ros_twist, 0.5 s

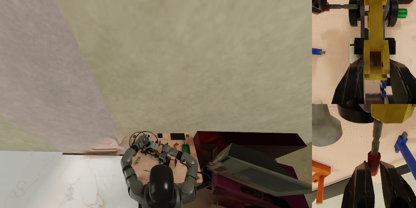R 347 -46 64, 40 0 -92, 36 92 16, 11. L 306 54 95, -20 -49 -85, -93 36 1, 24. Camera -55 50 1145, 64 0 -77, 2 -100 2

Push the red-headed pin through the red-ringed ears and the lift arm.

right_twist: {linear: {x: 0.000, y: 0.000, z: 0.000}, angular: {x: 0.00, y: 0.00, z: 0.00}}
right_gripper: {position: 0.000}
left_twist: {linear: {x: -0.002, y: -0.002, z: -0.011}, angular: {x: 0.00, y: 0.00, z: 0.00}}
left_gripper: {position: 0.000}
